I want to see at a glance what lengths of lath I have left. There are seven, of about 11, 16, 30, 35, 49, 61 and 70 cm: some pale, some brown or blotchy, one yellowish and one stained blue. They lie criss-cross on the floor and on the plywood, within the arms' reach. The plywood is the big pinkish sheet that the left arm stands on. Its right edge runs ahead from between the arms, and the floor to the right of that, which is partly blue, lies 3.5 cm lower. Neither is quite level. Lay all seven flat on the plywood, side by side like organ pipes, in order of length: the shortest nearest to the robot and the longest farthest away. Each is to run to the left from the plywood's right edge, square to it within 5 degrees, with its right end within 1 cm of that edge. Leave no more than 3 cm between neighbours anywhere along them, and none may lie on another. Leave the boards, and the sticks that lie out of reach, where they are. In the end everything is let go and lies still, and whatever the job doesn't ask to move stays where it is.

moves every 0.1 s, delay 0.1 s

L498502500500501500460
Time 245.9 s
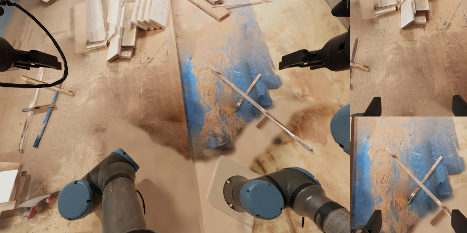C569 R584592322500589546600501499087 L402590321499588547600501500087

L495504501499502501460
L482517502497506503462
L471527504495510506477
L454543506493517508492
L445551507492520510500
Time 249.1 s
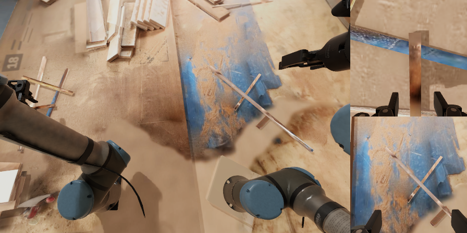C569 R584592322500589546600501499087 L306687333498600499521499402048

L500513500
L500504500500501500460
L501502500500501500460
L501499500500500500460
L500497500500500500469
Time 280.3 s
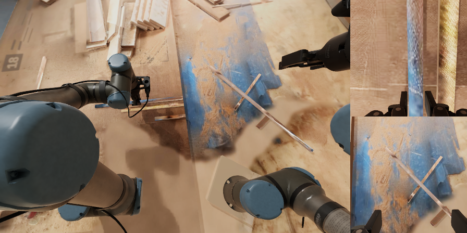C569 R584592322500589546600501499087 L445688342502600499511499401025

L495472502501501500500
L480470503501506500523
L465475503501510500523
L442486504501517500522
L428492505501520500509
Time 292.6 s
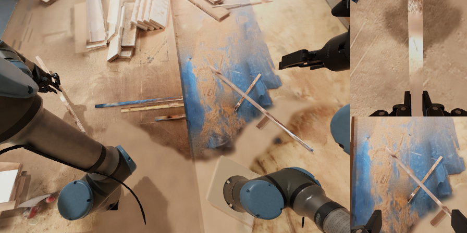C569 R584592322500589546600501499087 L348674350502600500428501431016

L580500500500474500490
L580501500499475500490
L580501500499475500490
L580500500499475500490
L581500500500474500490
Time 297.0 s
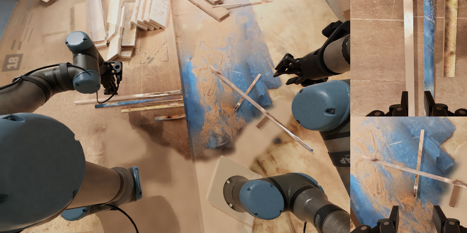C569 R592620328501595532570522432047 L408662345502600500510499401023

R518563513491547515500 L426441484
R518563513491548513500 L425442483
R518563513491549512500 L425444484
R517563513491548509500 L425456484
R517563512491548508500 L425466484
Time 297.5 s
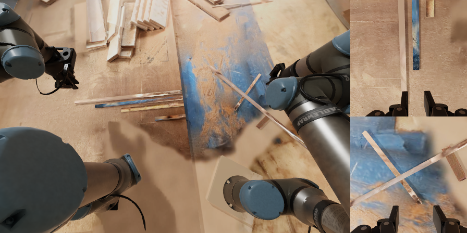C569 R599646333501598519507519402047 L378640338501600500510499401023

R517563512491549507500 L425482483500500501500
R518563512491549506500 L425491483
R516558511492545504500 L430499484
R515552510493541502500 L435498485
R511536508495529500500 L453499489
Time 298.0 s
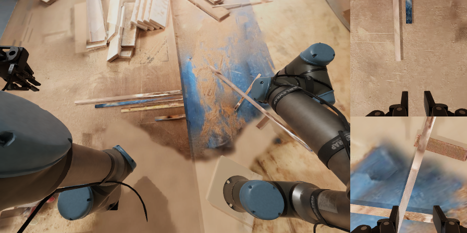C569 R607674339502600503434504425047 L343635330501600499510499401023

R508525506497520500500 L467499493
R503510503499509500500 L485500497
R502505502500504500500 L492500499
hold
hold
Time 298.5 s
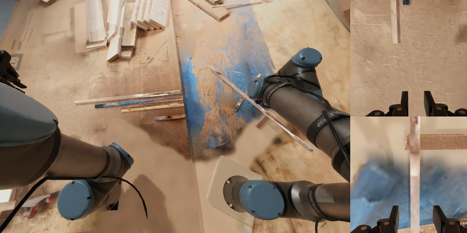C569 R608679340502600501425502433047 L338635328501600499510499401023

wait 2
R500502500
R499504501
R499514501
R499523500
R499529499
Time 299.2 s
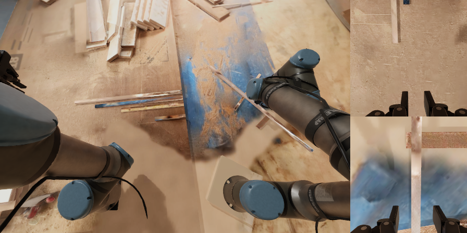C569 R608684340502600501426503433047 L337635328501600500510500401023

R499529499
R500521499
R500513499
R500504499500500501460
R500502499500500501460
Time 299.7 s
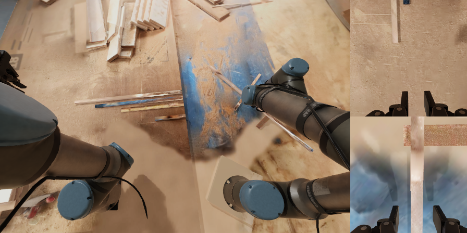C569 R608691340502600501426502433039 L337635328501600500510500401023

R500499499500500500460
R500497500500500500468
R500497500500500500483
R500498500500501500484
R500499500500500500484
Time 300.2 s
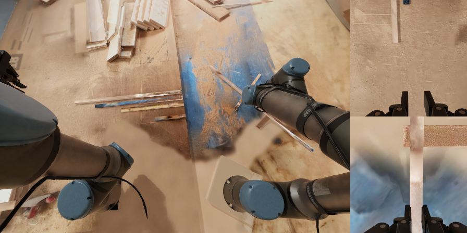C569 R608691340502600501425502434015 L337635328501600500510500401023

R500499500500500500484
hold
hold
hold
R500496500
R500493500
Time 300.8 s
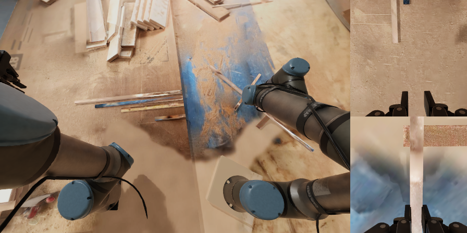C569 R608690340502600501426502433015 L337635328501600500510500401023

R498480500
R497469500
R489460502500499500490
R482461502500497500490
R466473504500495500490
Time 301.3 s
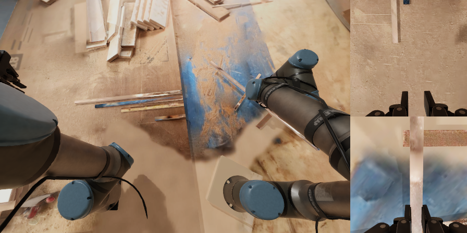C569 R604677340502600501426502432015 L337635328501600500510500401023

R456485504500494500490
R441496506499492500490
R434499506499490499490
R425501507499489499490
R423501507500489500490
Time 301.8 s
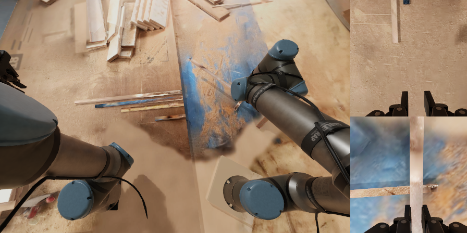C569 R575673343502600501437502422015 L337635328501600500510500401023

R421501507500489500490
R421501508500488500490
R420501508500488500490
R421501508499489500490
R421501508499489500490
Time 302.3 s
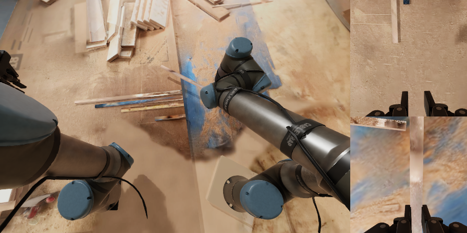C569 R542673346502600501451502413015 L337635328501600500510500401023

R421501508499489499490
R421501507500488500490
R420501507500489500490
R421501507499489500490
R420502508499489499490
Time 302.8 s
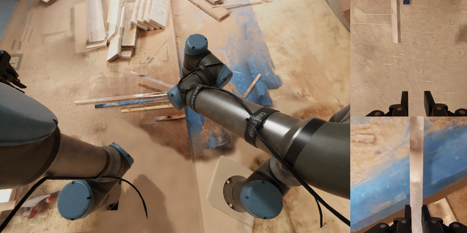C569 R506673349501600501466501406015 L337635328501600500510500401023

R421502508499488499490
R421502508500488500490
R421501507500488500490
R421502507500489500490
R421502507499489499490
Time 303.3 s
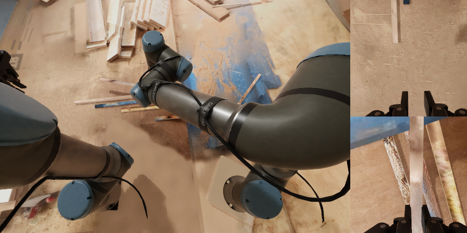C569 R466673353502600501486501401015 L337635328501600500510500401023

R422502508499489499490
R422502507499488499490
R422503507500488500490
R429505506500489500490
R435506506499491500490
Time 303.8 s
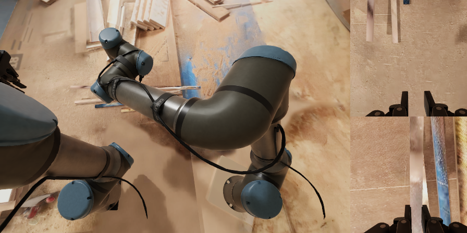C569 R435673356502600501502501400015 L337635328501600500510500401023

R449513504499493500490
R458519503499494500490
R475523501500496499490
R483521501
R494515500
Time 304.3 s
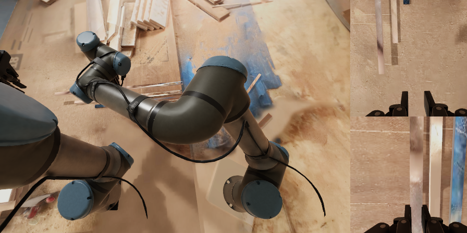C569 R418680357502600500510500400015 L337635328501600500510500401023

R497510501
R499504500
R500503500
R500503500
R500503500
R500503500
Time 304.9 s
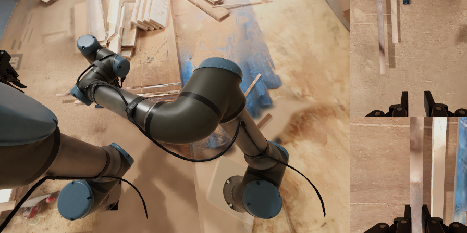C569 R417682357502600500510500400016 L337635328501600500510500401023

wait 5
R500501500500499500490
R500502500
R500507500
R499512500
R499515500
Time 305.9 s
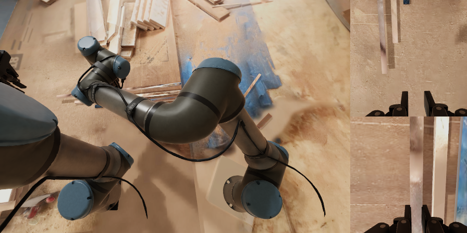C569 R417684357503600500511500401016 L337635328501600500510500401023

R500515500
R501511500
R500507500
R500502500500500501514
R500501500500500501507
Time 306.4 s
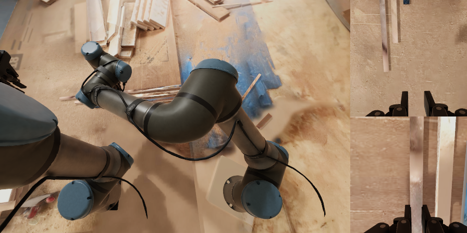C569 R417689357502600500511500401018 L337635328501600500510500401023

R500499500500500500507
R500497501
R500497501
hold
hold
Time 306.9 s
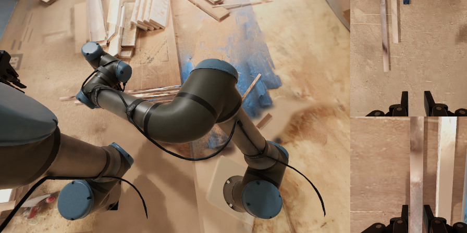C569 R417689357502600500511500401022 L337635328501600500510500401023

hold
R500497500
R500494500
R502483499
R504472499
R519469496500498501534
R532474494500497501534
R556485488500494500534
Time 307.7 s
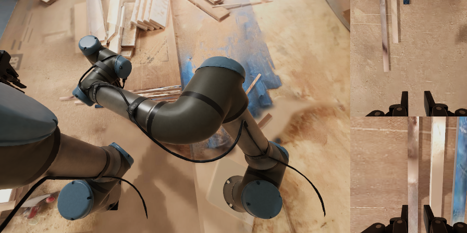C569 R423680356502600500513500401035 L337635328501600500510500401023

R569492485500494500522
R582498482500492500510
R584498483500492500500
R585498482500492500500
R586498482500493500500
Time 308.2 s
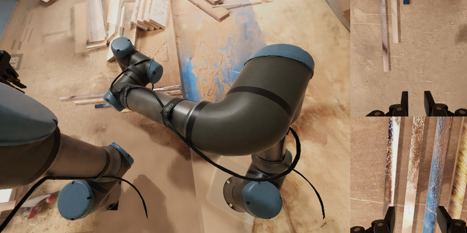C569 R458678349503600500524499403057 L337635328501600500510500401023

R586498482500492501500
R586499481500492500500
R585499482500492500500
R585499482500492500500
R585498482500492500500
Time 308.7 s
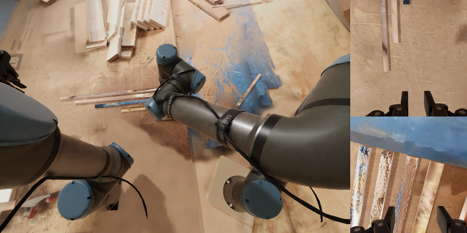C569 R497678341503600500535499406057 L337635328501600500510500401023

R585499481500492500500
R585499481500493500500
R586500482500492500500
R586499482500492500500
R586499482500492500500
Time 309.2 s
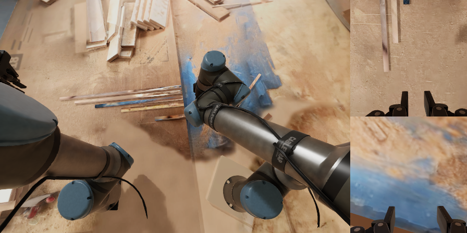C569 R536678332503600500547498412057 L337635328501600500510500401023

R585499482500492500500
R585499481500492500500
R586500481500492500500
R586500481500492500500
R586501481500492500500
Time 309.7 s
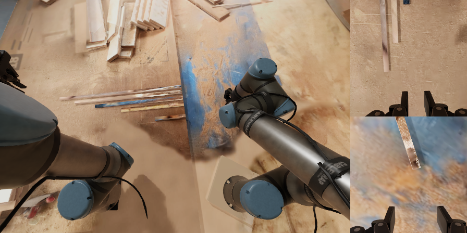C569 R575678324503600500557499418057 L337635328501600500510500401023

R586501481500492500500
R582504481500493500500
R578506483500493500500
R559509487500495500500
R545510491500496500500
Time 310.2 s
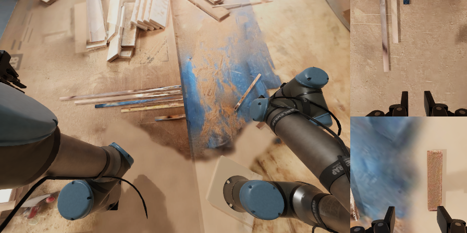C569 R611680317502600500566499425057 L337635328501600500510500401023

R522508496
R511505498
hold
hold
hold
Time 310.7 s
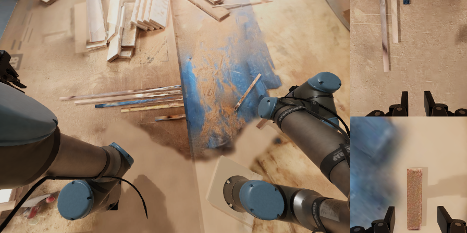C569 R617682316502600501567499426057 L337635328501600500510500401023

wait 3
R500502500
R500504500
R500514500
R500522500
R500527500
R500527500
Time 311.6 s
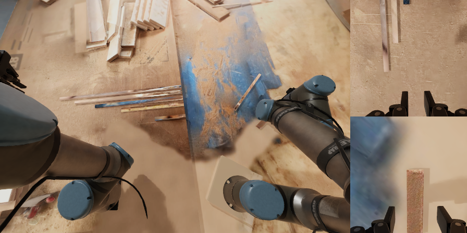C569 R617689316502600500567499426057 L337635328501600500510500401023

R500519500
R500512500
R500503500500500500460
R500501500500500500460
R500498500500500500460
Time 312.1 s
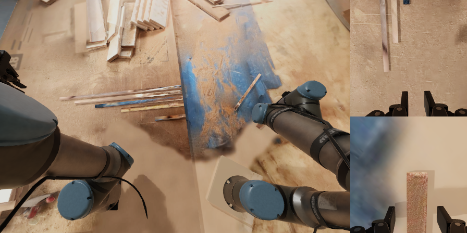C569 R617694316502600500567499426034 L337635328501600500510500401023

R500496500500500500460
R500496500500500500473
R500498501500500500475
R500499501500500500475
R500499501500500500475
